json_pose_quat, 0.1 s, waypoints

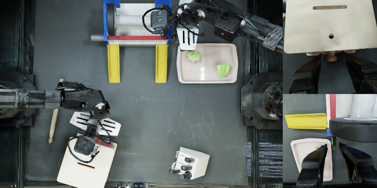R 217 -131 98, -3 16 -99, 100 0 -3, 24. L -131 145 62, -61 18 -77, 27 96 1, 42. Camera -1 1 854, 3 -1 -100, 1 -100 1
{"right": {"position": [0.217, -0.131, 0.098], "rotation": [0.065, -0.706, -0.704, -0.046], "gripper": 0.024}, "left": {"position": [-0.131, 0.145, 0.062], "rotation": [0.335, -0.126, -0.933, -0.049], "gripper": 0.042}}

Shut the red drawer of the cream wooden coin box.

{"right": {"position": [0.192, -0.127, 0.135], "rotation": [0.059, -0.634, -0.769, -0.047], "gripper": 0.058}, "left": {"position": [-0.130, 0.145, 0.062], "rotation": [0.335, -0.125, -0.933, -0.044]}}
